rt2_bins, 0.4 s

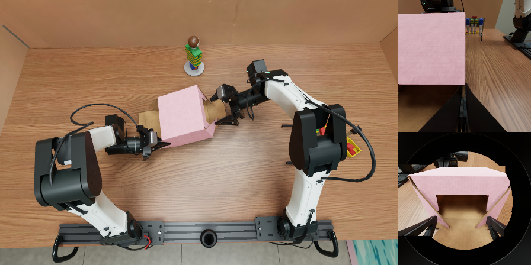R 390 -35 96, -12 87 -47, 99 12 -2, 94. L 288 137 59, 12 -95 -29, -99 -13 -1, 3. Camera 55 32 784, 35 -1 -94, -3 -100 0

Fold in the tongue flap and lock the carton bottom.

0 125 135 134 121 122 129 0 131 126 133 126 119 128 255
